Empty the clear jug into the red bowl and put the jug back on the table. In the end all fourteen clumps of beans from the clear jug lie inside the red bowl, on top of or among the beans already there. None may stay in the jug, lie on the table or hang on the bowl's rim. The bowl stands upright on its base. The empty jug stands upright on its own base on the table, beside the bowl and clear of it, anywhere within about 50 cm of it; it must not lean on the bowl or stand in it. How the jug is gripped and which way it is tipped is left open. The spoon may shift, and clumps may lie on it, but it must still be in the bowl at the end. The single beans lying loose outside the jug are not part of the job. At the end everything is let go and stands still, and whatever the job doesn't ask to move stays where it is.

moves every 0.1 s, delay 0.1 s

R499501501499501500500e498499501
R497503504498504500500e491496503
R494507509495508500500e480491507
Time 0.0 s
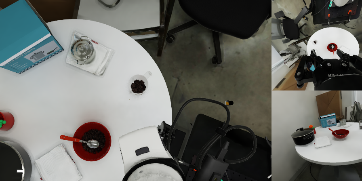C579 R510656248504597524457523413090e607595167

R489512517492514500500e467486512
R484517526488520501500e452482520
R479522536485525501500e438479529
R475529545483530501500e428479541
R473537553481534501500e421483553
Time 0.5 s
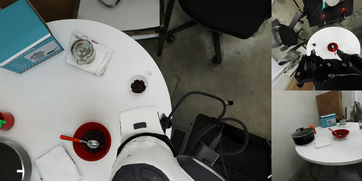C579 R508662253507599512441514421090e597591172

R472545561479537501500e418489565
R474553567478540501500e419498577
R477561573477542500500e423509588
R481569577476544500500e431520597
R487576580476545500500e440532602
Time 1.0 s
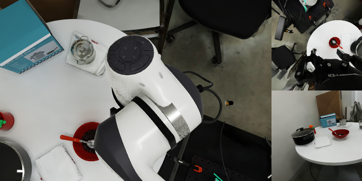C579 R503681273503598482410495456090e573589193

R494582580475546501500e453543604
R501585578475546502500e467553604
R506587574476545502500e480561600
R511586568477543502500e492567593
R514584561478540502500e502570584
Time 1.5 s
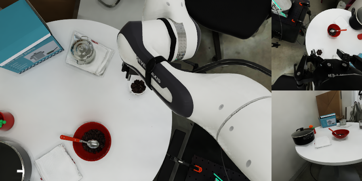C579 R507714299483589457402489515090e560603227

R516579554479538502500e510571573
R516571547480534503500e515569562
R515561539482530503500e517563551
R512549532485526503500e518555539
R508535524487520503500e516544528
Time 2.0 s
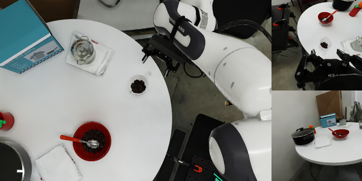C579 R518746315460577450419496558090e563625251

R502519517491514502500e511531518
R496504512494508502500e507518510
R492494508496505501500
R491489505497503501500
R493489504497502501500
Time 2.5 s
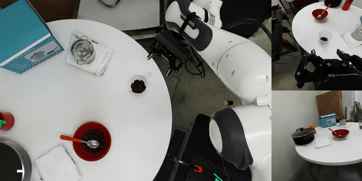C579 R521755319453573450427499568090e566635257

R495491502497502501500
R497492502497502501500
R498494502497502501500
R499496501
R499499501
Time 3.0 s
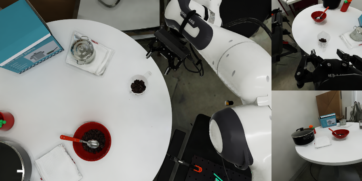C579 R519753320452571449428500569090e566635257

hold
R499502500
hold
hold
hold
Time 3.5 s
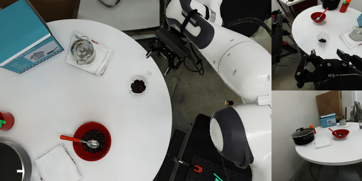C579 R519753320451570449429501570090e567636258

hold
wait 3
R497508496500500500464
R493516494500499500464
R493516494501499500467
R492521493501499500477
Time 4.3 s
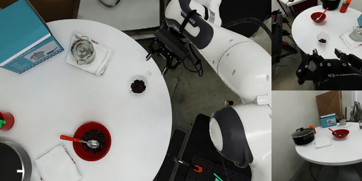C579 R518754319451570448428501570072e566637258

R492522495502500500487
R492522497503500499500
R493519498503499499500
R494517498504499499500
R495515499504499499500
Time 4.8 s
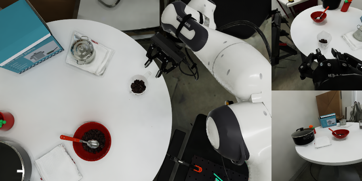C579 R516759317450569447428502570054e566640259

R495514500504499500500
R496514499504499500500
R496515499504499500500
R496515499504499500500
R497513499504499500500
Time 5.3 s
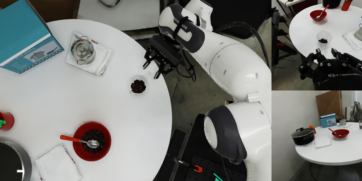C579 R514762316451569447428502570054e565641260

R498510500504499500500
R499508501504499500500
R499507501504499500500
R499506501504499500500
R499506501504498500500
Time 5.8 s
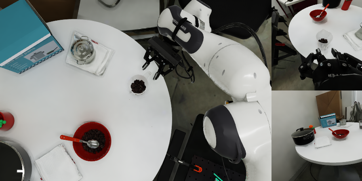C579 R514764316450569447429502570054e564642260

R500506500503498500500
R501504498
R502503498
R502501499
R502500500
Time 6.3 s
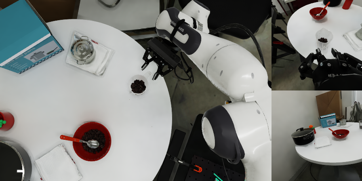C579 R513765316451570448428500569054e564642260

R502499500
R501499500
hold
hold
R500498500
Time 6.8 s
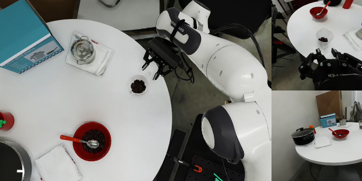C579 R513766316451571449427500569054e564642260

R500498500
R500498500
R500498500
R500498500
R500498500
R500498500
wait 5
R501500499500500500460
R501500499500500500460
R501500499500500500460
R500500499500500500460
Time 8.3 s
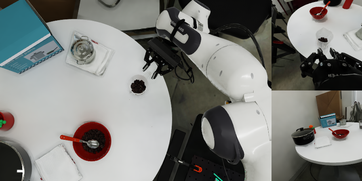C579 R513765316451571449427500569036e564642260

R500500499500500500469
R500499499500500500478
R500500499500500500478
R500499499500500500478
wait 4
R499493500
R498487499
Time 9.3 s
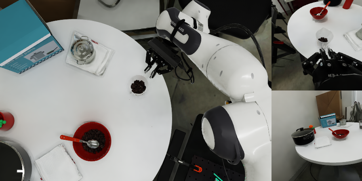C579 R513765316451571449427500569023e563641259

R491478493500499500490
R484471487500497500490
R474472478499495500490
R467475472499493499490
R468481471498493499490
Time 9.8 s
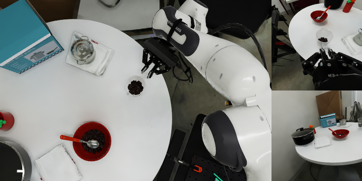C579 R509758313453571448425498566023e562636257

R468487470500494498490
R469490469501494496490
R473493473503495495490
R472494474505495494490
R474495475506496493490
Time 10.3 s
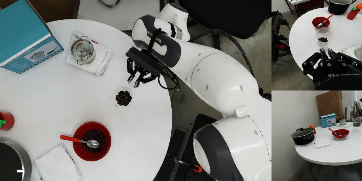C579 R496753302458572444419498559023e555629252

R477496477506496493490
R484498483505498494490
R488499486505498495490
R491500489504499496490
R492500491504500496490
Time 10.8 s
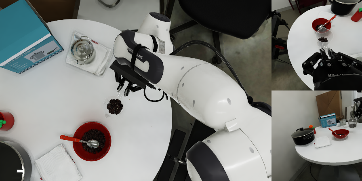C579 R486751294464576446416499554023e550624246

R492501493503500496490
R492500494503500496490
R493501495503500496490
R493501496502500496490
R493501496502500497490
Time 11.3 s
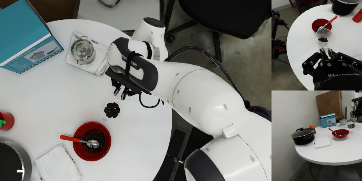C579 R484751290466578448416499554023e549622244

R493501497502500497490
R495501499502500497490
R497501501502501497490
R498501503502501497490
R499501503502501498490
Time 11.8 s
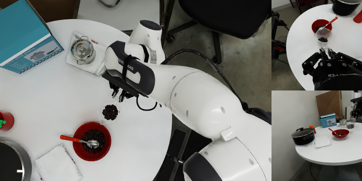C579 R482751288466578448415499553023e548621243

R499501503
R498501503
R498501502
R499500502
hold
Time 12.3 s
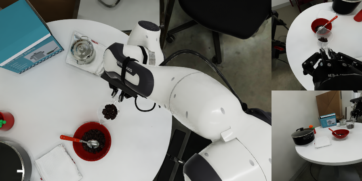C579 R481751288467580450416499554023e548621243

R501500502
R501500502
hold
hold
hold
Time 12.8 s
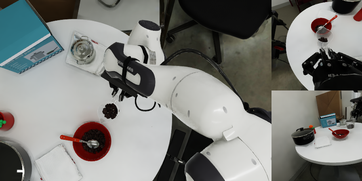C579 R482751289467580450416500554023e549621243

hold
hold
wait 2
R499496499504500497490
R498491497509500494490
R496484494514500490490
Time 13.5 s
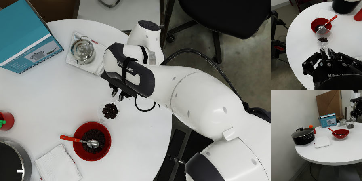C579 R482751289468581451416499554023e548620242

R495478488518500488490
R495474483521500486490
R498473481522500486490
R500474480523500485490
R501476480523501486490
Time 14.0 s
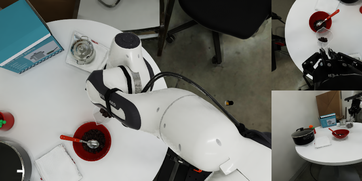C579 R477745287482594471415500553023e545611230

R500479480523501486490
R499482479522501487490
R498485479522501487490
R496487479522501488490
R495490479522501488490
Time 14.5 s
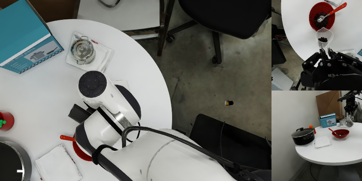C579 R474738280501600500415501553023e542603215

R493492479522501488490
R492494479522501488490
R491495480522501488490
R493496480521501487490
R493497482521501486490
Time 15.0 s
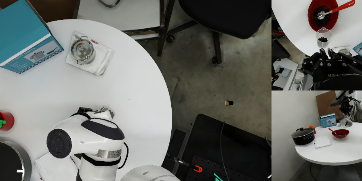C579 R469736270516595528415499552023e538601205

R492498485521502486490
R489498488522502486490
R487498490521501486490
R485499492521501486490
R485499493520501487490
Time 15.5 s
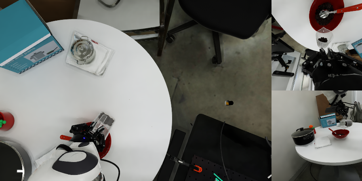C579 R467735261530581550415499552023e531604196

R485499493520501487490
R485498493520501487490
R485498492520501487490
R484498492520500487490
R485499492519500488490
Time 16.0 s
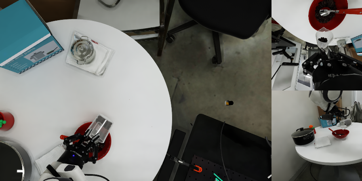C579 R463734255541563566415500553023e521611189

R487500496515500491490
R488500497513501492490
R490498499511501492490
R491497499511501492490
R491497498511500492490
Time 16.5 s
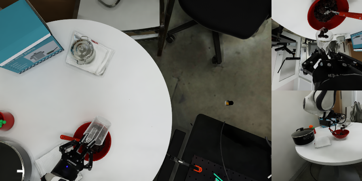C579 R459735251546548575415499553023e513619183

R492498498509500494490
R493499497509500494490
R493499497509500494490
R494498498508501494490
R495498499506501495490
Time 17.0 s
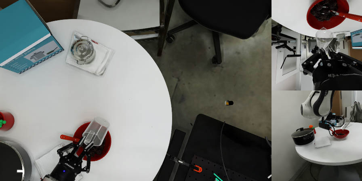C579 R458736249548540578415499553023e510625181

R496497501504500496490
R497496502503500497490
R498495502503501497490
R498495502503501497490
R498497500502500497490
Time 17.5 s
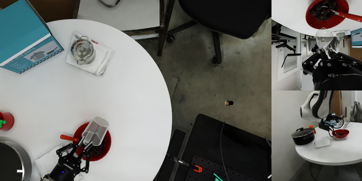C579 R457735249549536579415499553023e508627179

hold
R500501499
R501501499
hold
hold
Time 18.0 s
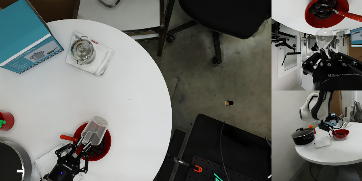C579 R456735249549533581415499552023e507629178

hold
hold
hold
hold
hold
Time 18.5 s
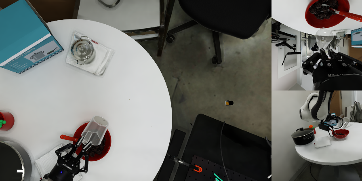C579 R456735249550533580415500553022e508628178

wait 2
R503497505496500503490
R506495509491500505490
R511492517485500509490
R517491524479500513490
R522489529476500515490
R526489529474500516490
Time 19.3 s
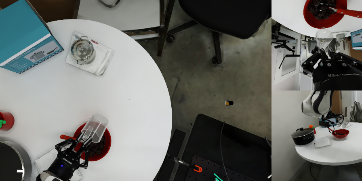C579 R457734254548546575415500553022e512622183

R528491526474499517490
R528494523474499517490
R528498521475499517490
R527500520475499516490
R526503520476498516490
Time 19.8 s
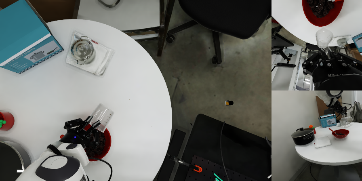C579 R465730268537574556416501555022e527607196

R524504520476498517490
R523506520476499517490
R522507520477499517490
R519509520477499517490
R517511519478499516490
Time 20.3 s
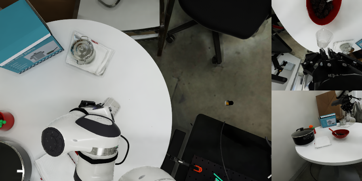C579 R474732279521593529416502555022e538601205

R515513519479499516490
R514515519479499516490
R512519519479499516490
R509522522480499516490
R507526522479499515490
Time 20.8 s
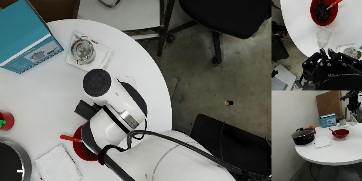C579 R482736286501600499416501554022e544602215

R506529521478500514490
R504532520478500514490
R503533519477500514490
R501536517477500514490
R500537516477500514490
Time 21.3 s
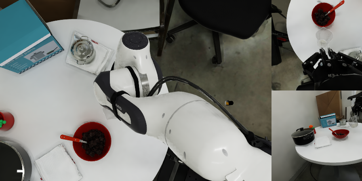C579 R487745292483594472416500553022e547610230

R498539514477501514490
R496538512478501513490
R495532510483501510490
R494528508486501508490
R494523505488501507490
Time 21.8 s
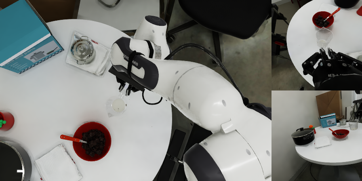C579 R488757296468580450415500553022e549625246

R494518503489501506490
R496514503491501504490
R498513504493502503490
R499513503495502502490
R499513502496502501490
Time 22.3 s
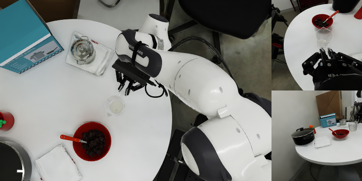C579 R487762296463573442415499553022e550635253

R500513502496502500490
R500512501496502500490
R501509501497502500490
R501507501497502500490
R501505501497502500490
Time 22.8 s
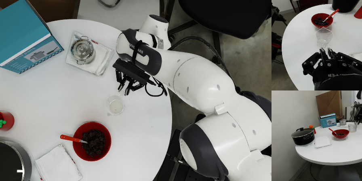C579 R487765297463572441415499553022e550638254

R502504501497502499490
R502504500497502499490
R502504500
R502504500
R501503500
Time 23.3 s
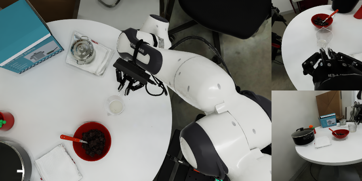C579 R487765297462571440415499553022e550639255

R501503500
R501503500
R501502500
R501502500
R501502500
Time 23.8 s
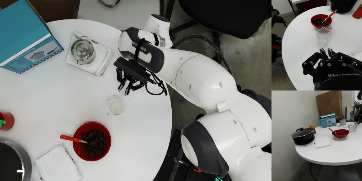C579 R487765297461570440416500555022e551640256

R501502500
R501502500
R501502500
R501502500
R501502500
R501502500
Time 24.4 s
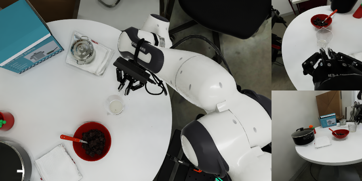C579 R487765297461570440416501554022e551640256

R501502500
R501502499
R501502500
R501502500
R501502500
R502501500501499500540
R502499501501499500540
R504490505501500500540
R504478510501501501540
R507460517501501501540
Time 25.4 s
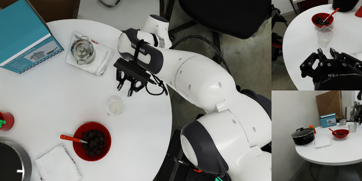C579 R488766297463571439415502553046e551640256

R511444522500501501539
R512439519499500502530
R511440516498500502520
R509452509498500502510
R507464504
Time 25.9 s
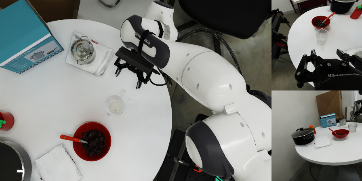C579 R491754305464572441416501554089e553636255

R504475500
R502481497498500502500
R502483497498500502500
R502483497498500502500
R502483497498500502500
R501482497498501502500
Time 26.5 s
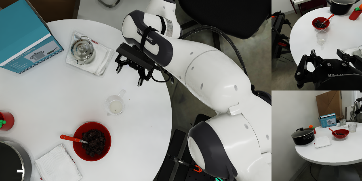C579 R492751306464572441415501553090e554634254

R501483498498501502500
R501486499
R500491498
R498497498
R497501497
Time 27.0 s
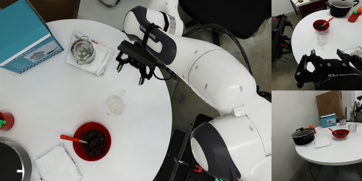C579 R493746306463571440415501553090e555633253

R497503497
R498502498
R498502500
R499501501
R499501502
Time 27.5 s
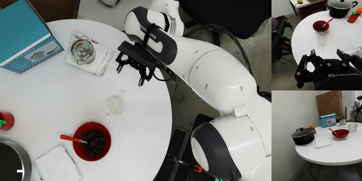C579 R492746305462570440416501554090e555632253

R499501502
R499501502
R499501502
R499501502
R499501502
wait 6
